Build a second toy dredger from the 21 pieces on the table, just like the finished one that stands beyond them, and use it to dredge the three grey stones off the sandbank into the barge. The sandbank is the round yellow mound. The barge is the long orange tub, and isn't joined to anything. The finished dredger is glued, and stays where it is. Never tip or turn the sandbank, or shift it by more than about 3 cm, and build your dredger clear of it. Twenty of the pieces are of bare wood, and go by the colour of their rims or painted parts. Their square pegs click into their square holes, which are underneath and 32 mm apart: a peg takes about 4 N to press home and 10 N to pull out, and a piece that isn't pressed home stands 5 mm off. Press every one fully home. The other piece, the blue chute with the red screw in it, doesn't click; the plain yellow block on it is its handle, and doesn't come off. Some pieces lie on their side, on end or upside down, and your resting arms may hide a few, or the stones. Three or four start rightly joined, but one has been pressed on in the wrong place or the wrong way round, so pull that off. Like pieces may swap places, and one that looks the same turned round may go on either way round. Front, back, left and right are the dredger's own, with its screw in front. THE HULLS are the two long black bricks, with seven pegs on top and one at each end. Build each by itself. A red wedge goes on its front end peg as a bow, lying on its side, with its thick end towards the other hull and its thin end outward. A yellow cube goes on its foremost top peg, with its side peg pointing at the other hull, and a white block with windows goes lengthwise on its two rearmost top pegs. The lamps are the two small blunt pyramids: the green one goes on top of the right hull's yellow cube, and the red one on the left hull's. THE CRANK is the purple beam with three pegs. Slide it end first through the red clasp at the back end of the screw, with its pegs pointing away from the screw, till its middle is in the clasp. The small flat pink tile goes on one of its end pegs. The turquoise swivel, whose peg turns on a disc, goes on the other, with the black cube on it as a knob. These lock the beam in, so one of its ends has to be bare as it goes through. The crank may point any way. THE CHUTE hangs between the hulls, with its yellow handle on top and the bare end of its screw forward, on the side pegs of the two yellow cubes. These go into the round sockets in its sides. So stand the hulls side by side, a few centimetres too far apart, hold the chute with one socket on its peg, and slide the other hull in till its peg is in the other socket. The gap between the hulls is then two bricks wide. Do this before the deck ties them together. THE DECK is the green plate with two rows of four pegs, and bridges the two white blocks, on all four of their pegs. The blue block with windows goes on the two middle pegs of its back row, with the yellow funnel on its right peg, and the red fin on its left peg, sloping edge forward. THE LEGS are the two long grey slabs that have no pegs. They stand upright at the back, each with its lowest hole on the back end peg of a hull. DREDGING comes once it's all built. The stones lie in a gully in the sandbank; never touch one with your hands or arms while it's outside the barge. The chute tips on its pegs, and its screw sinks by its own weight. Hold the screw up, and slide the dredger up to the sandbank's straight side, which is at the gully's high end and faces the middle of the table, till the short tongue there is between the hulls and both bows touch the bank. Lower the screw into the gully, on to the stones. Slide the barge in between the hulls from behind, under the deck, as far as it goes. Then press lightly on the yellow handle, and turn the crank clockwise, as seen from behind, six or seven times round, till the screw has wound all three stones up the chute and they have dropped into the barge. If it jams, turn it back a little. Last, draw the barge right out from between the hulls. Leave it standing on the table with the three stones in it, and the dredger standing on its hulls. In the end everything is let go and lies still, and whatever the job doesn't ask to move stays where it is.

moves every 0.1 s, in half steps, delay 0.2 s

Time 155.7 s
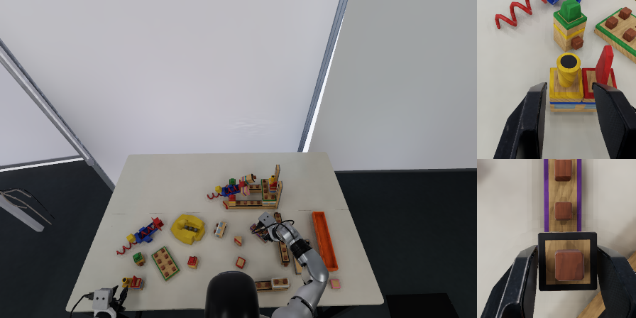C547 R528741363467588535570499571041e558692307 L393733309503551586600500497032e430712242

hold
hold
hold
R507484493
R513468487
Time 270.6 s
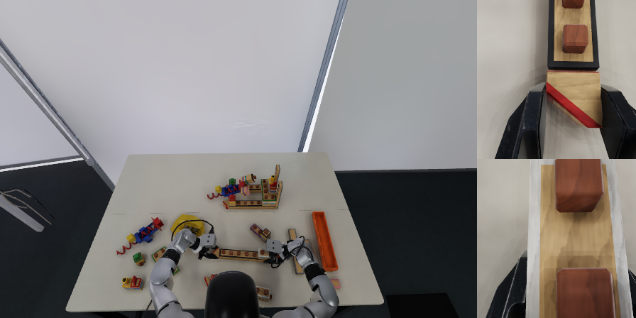C547 R525748340430571504507501600031e566705292 L479750343571570491492495400031e438701304

R506504497 L486504506503494506490
R508504497 L482506507501494507490
R507504496 L482504507501494507490
R506504497 L482504507501494507490
R506504497 L485504507503494506490
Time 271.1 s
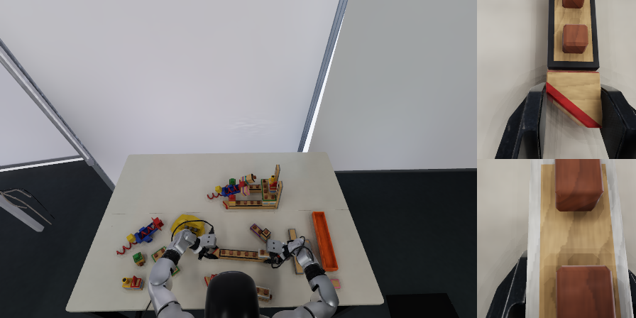C547 R525748340429570504506500600031e566705292 L479750343571570492493496400031e437700304

R506504497 L483504509503494506490
R506504497 L483504509501494504490
R506504497 L486504509501494504490
R506504497 L489504506501496504490
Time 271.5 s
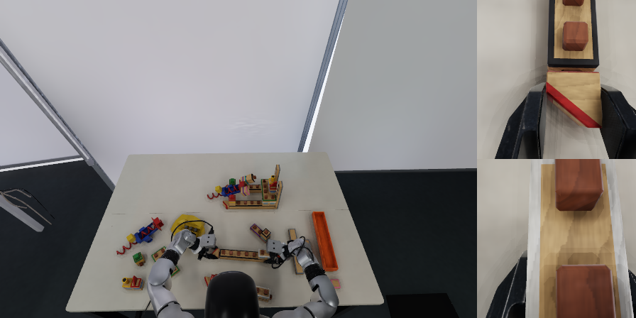C547 R525748340429570505506500600031e566705292 L478750343570571492493496400031e437700304

R506504497 L492504506
R506504497 L492504506
R506504497 L493502504
R506504497 L493502504
R507504496 L493502504
R506504497 L493504504
R506504497 L493502504
R507504496 L493502504
R506504497 L493502504
R506504497 L493502504
R507504496 L493502504
R506504497 L493502504
R494508492497496497490 L521494504501502496490
R481514485496494499490 L547484504503508489490
R466508483496490504490 L566478501504512482490
R449498483499486510490 L581472498505512474490
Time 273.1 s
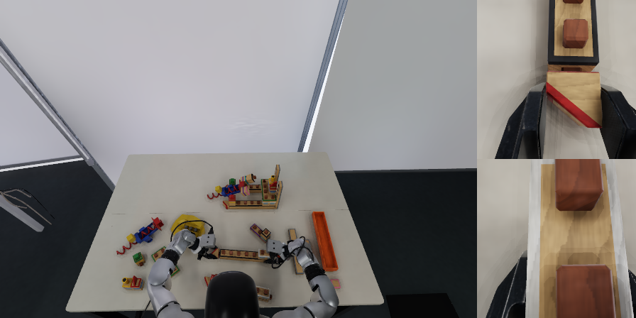C547 R525748340429570505506500600031e566705292 L478750343570571492493496400031e437700304

R452500483500486511490 L576474497507516479490
R500500500500500500490 L500500500500500500490
R500500500500500500490 L500500500500500500490
R482502499 L507502496
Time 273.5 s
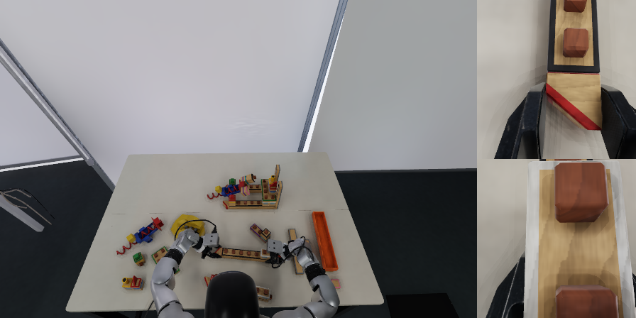C547 R528749340432573506509500600031e566705292 L482750344572569493492497400031e439701305

R489498500 L509498503
R489498497 L511498500
R489498497 L510498501
R487498499 L501498499500500500490
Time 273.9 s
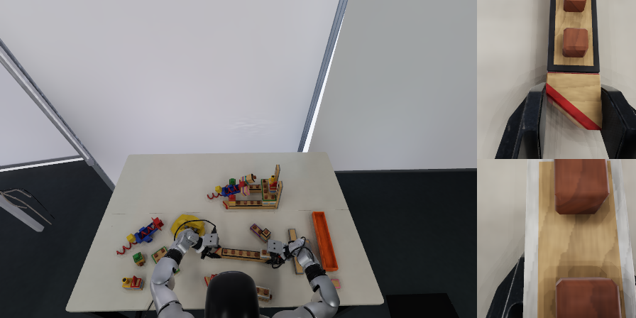C547 R527749340431573505509502600031e566705292 L482750344572569492492497400031e439701305

R487498499503494503490 L492500500500498503490
R487498499503494503490 L489502500
R486496500503494503490 L483502500500498506490
R487496499501494504490 L479502499
R489496497501494504490 L477504497499496507490
R493496499 L476504499499496507490
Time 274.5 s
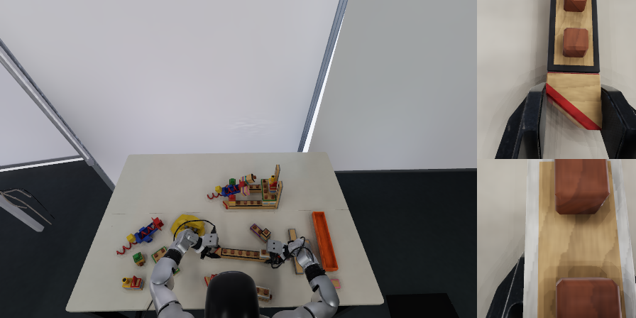C547 R526750340431572505508501600031e566705292 L481750344571570493493497400031e438701304

R493496499 L476504499497496506490
R496496499 L477504500499498504490
R497496497 L480504500
R499496499 L482504502499496504490
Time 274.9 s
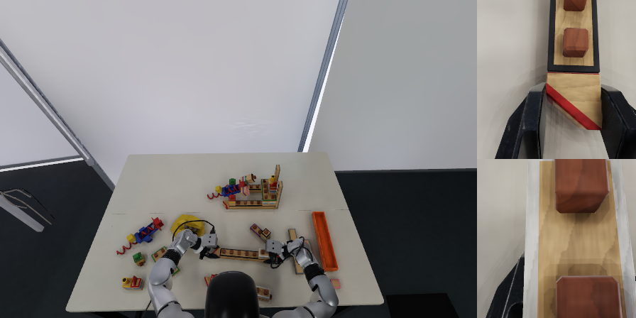C547 R525749340430571505507500600031e565706293 L480750344570571493493497400031e437700304

L482504502497496506490
L483504500499496504490
L484504502
L486504503
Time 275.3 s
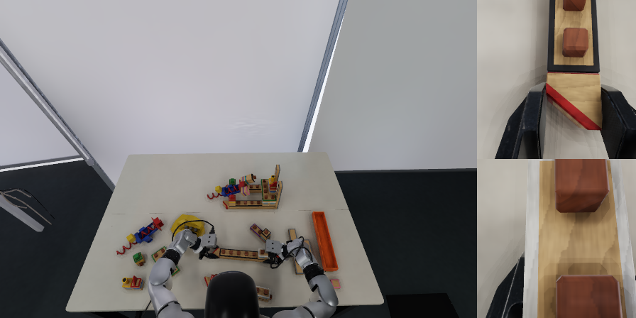C547 R525749340430571505507500600031e565706293 L479750344570571493493497400031e437700304

L487504502
L487504502
L489504503
L487504504
L487504504
L487504504
L487504504499496504490
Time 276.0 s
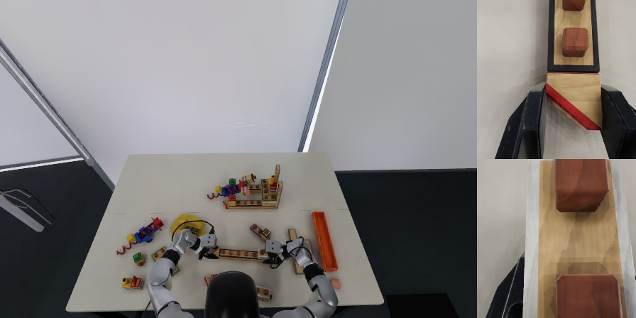C547 R525749340430571505507500600031e565706293 L479750343570571493493497400031e437700304

L487504504499496504490
L487504504499496504490
R497496500 L499500501500498503490
R492494500501498501490 L510496501501500499490
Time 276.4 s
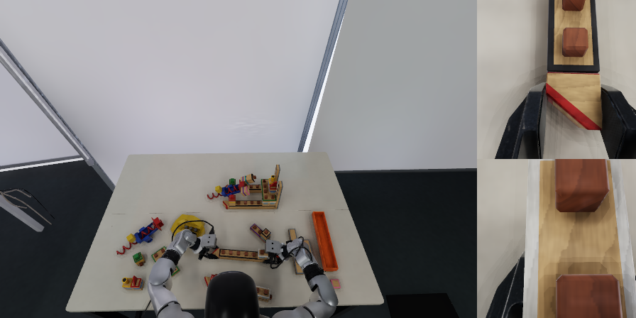C547 R525749340430571504507500600031e565706293 L479750343570571492492497400031e437700304

R492494500 L508496500500500500517
R492496500 L507496501501500499517
R493496501 L510494501503502497512
R494496506 L511492500501504496500
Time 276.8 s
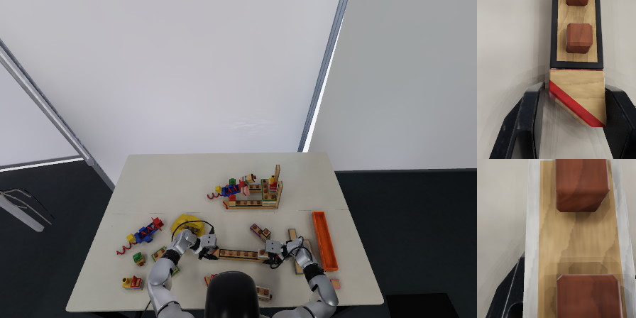C547 R525749340430571503506501600031e565706293 L478751343569572493494496400040e437700304

R494496506 L511492500501504496500
R494496506 L511490500501504496500
R494496506 L514490500501504496500
R494498506 L496476501501504496508
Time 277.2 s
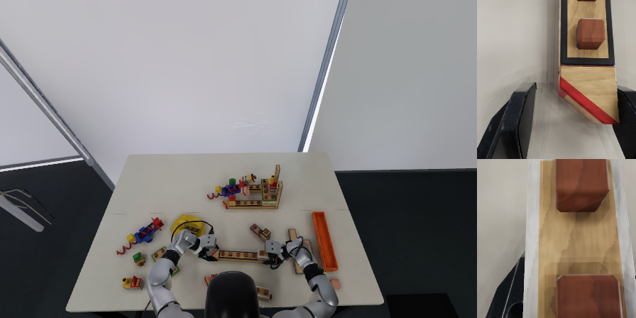C547 R524749339430571502505501600031e565706293 L478751343569572493495496400047e437700304

R496498504 L479460504503502497508
R499500504 L448448502511510508505
R500500506 L428444499520516520500
R500500503 L401460489531526537500
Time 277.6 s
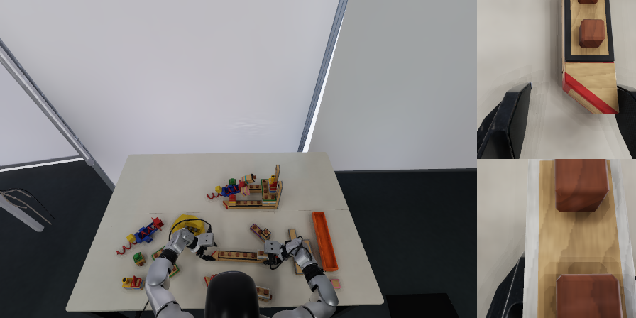C547 R524749339430571503504500600031e565706293 L475747344568573494494498400055e435698303

L385478480539534549500
R501490501 L375490476543536556500
R501482501500504500490 L377494477546538559500
R496484501501510501490 L378496478544536560500
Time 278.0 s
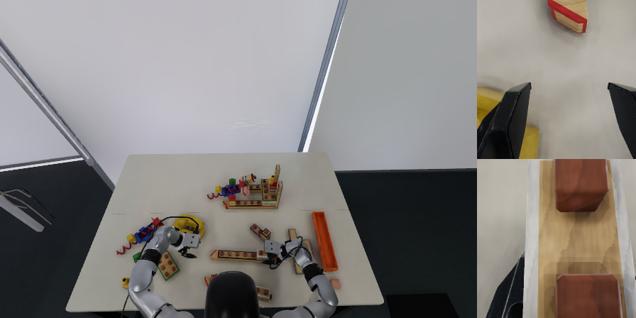C547 R524749340429571503505500600031e565706293 L455740343550587503480515403055e426689297

R493490504501516501490 L378494481543536562500
R494498503500516500490 L378490478539538563500
R497502503500516500490 L375490473533538566500
R499506501500512500490 L378490464522540563500
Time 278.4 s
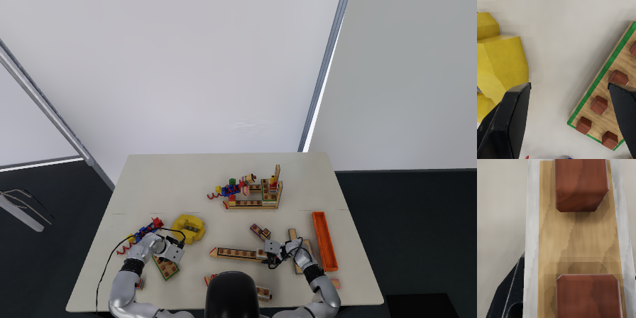C547 R523747339430571507510500600031e567705291 L433738340518596523453529416055e419681287

R500510503500508500490 L381488461513540561500
R503506503 L399492465506536554500
R501504501 L411496468502530547500
R503502500501500499522 L433504476499524538500
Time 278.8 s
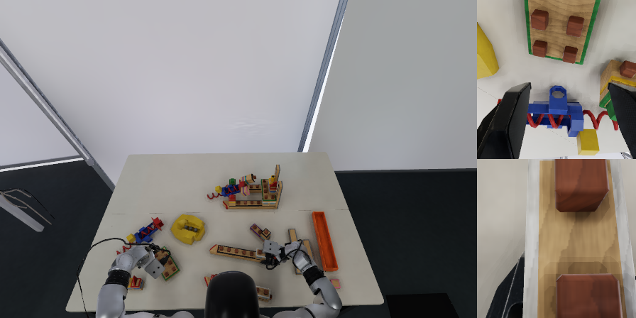C547 R522748340430571511516501599031e567705290 L412735335491592537426519435055e417676277

R504502501501500499522 L446510483497520534500
R504502501500500500515 L467510488496512521500
R504504501 L477506492497504511500
R513496498 L486504492497498506500
